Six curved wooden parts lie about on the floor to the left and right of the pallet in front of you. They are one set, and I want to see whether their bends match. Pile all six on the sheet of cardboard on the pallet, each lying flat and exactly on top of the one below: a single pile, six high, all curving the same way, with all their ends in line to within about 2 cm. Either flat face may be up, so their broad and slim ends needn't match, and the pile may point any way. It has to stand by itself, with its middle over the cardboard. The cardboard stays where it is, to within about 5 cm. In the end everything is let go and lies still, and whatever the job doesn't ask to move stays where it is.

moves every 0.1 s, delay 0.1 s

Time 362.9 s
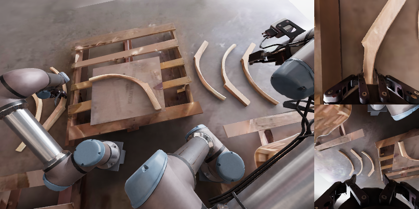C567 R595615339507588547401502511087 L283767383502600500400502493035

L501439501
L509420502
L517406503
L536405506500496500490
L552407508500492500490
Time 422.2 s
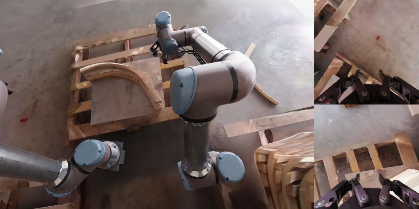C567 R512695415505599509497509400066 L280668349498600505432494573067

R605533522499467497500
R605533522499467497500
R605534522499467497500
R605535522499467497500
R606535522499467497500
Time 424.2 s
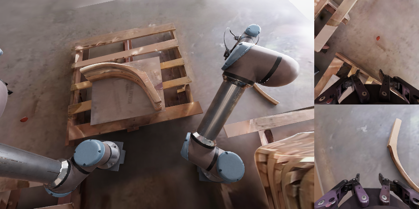C567 R636731440502599516597502474066 L280668349498600505432494573067

R606539522501483499500
R603540521501487499500
R594538518500491500500
R585537516500494500500
R571533513500497500500
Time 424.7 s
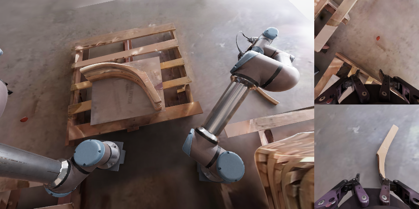C567 R671742446500598517600501492066 L280668349498600505432494573067

R559530510
R544524507
R532519505
R520514503
R511510501
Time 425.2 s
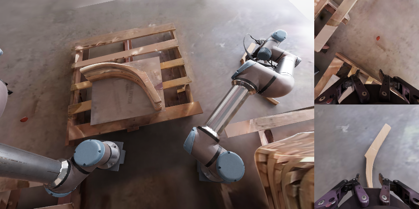C567 R685748449500598518600501493066 L280668349498600505432494573067

R506507500
R502506499
R501505499
R500505499
R500505498
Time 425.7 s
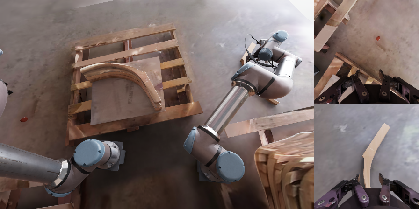C567 R687749449500598518600501493066 L280668349498600505432494573067

R500505498
R500505498
R500505498
R500504499
R500504499
R499504499
R499504499
R499503499
R500503499
R500503499
R500502499
R500502499
R500503499
R500502500
R500502500
R500502500
R500502500
R499503499
R499503499
R498508497
R497514495
R495526493500499501500
R495537491
R495540492
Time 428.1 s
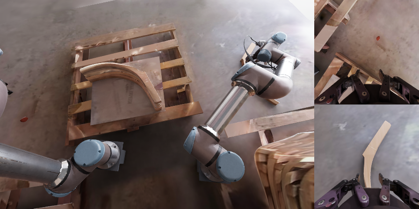C567 R686753448500598518600501494066 L280668349498600505432494573067

R496542493
R497539495
R498537497
R498531498
R499526499
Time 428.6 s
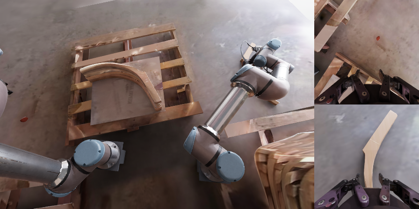C567 R685765446499598517600502494066 L280668349498600505432494573067

R500517500500500500460
R500511500500500500460
R500506500500500500460
R500504500
R500502500500500500460
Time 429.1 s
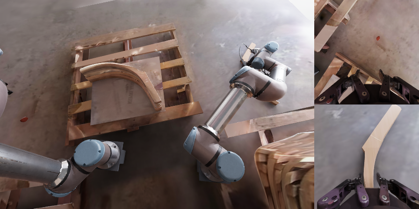C567 R685768446499598517600502494045 L280668349498600505432494573067

R500502500500500500461
R499502500500500500464
R499502500500500500464
R499502500500500500464
R499502500
R499502500
R499502500
R499499499
R499496499
R499486498
